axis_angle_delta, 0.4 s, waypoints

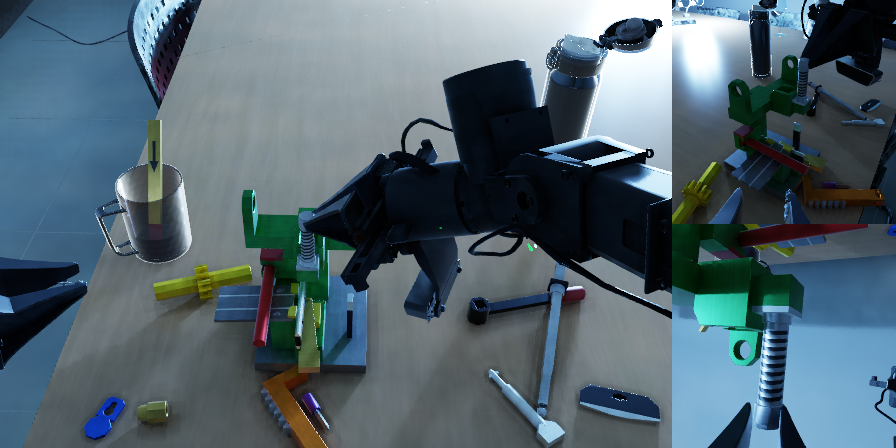R 406 -7 201, 34 81 -49, -93 37 -2, 13. L 327 193 195, 54 -83 -11, -84 -54 -4, 21. Camera -58 -41 600, 75 3 -65, 5 -100 0

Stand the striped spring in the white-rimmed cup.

right position: 0.0 0.0 -0.1; rotation: -0.88 0.36 0.30 0.2; gripper: 2.5
left position: 0.0 0.0 0.0; gripper: 2.0
